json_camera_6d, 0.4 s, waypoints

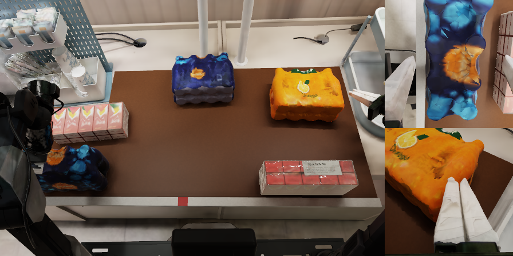R 494 -107 867, -52 -48 71, 81 -53 24, 0. L -395 67 750, -35 45 82, -7 -89 45, 97. Camera 908, -6 -47 -88
{"right": {"position": [0.494, -0.107, 0.867], "rotation": [-0.261, -0.700, -0.664, 0.812, -0.532, 0.242], "gripper": 0.000}, "left": {"position": [-0.395, 0.067, 0.750], "rotation": [-0.934, -0.098, -0.345, -0.073, -0.890, 0.450], "gripper": 0.097}}

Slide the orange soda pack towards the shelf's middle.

{"right": {"position": [0.500, -0.110, 0.871], "rotation": [-0.259, -0.692, -0.674, 0.808, -0.537, 0.241], "gripper": 0.000}, "left": {"position": [-0.389, 0.067, 0.752], "rotation": [-0.939, -0.106, -0.328, -0.063, -0.883, 0.464], "gripper": 0.098}}
